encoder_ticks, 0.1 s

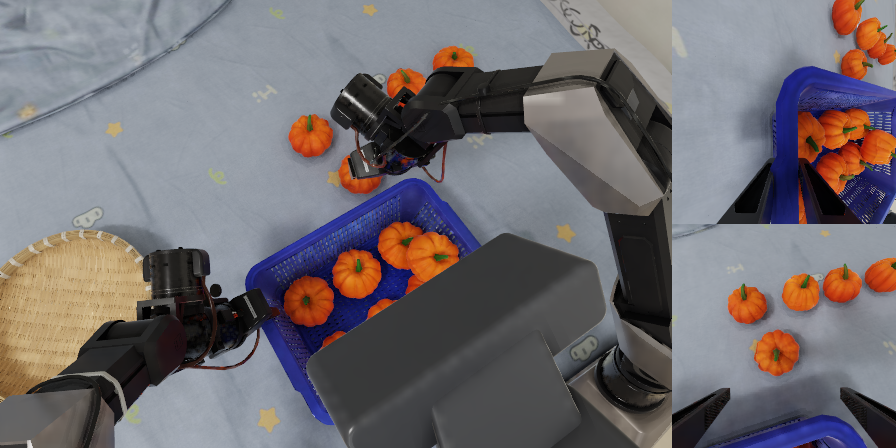R joints 24 114 -94 38 -18 35, 425 -205 122, 28 -7 -96, -27 -96 -1, 93. L joints -29 112 -73 20 -20 -26, 324 72 90, -3 -54 -84, -3 -84 54, 17. Camera 176 46 747, 31 -20 -93, -54 -84 0
2317,3344,983,2475,1845,2449,93,1717,3321,1218,2273,1819,1753,17

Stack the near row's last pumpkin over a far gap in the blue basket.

2304,3366,957,2463,1856,2411,94,1717,3321,1218,2273,1819,1753,0
